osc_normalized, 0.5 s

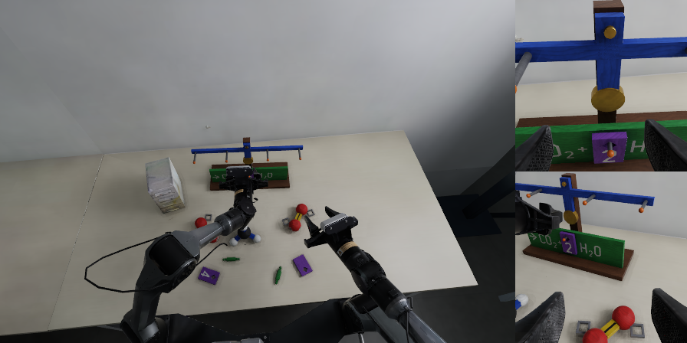R 249 -216 222, 90 31 -32, 32 -95 0, 65. L 466 -4 172, 93 -5 -36, -6 -100 0, 68. Camera -87 -25 983, 56 -3 -83, -9 -100 -3

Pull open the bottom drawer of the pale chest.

[0.152, 0.276, -0.128, 0.039, 0.159, 0.185, -0.27, -0.098, 0.423, -0.035, 0.021, 0.110, 0.092, -0.37]
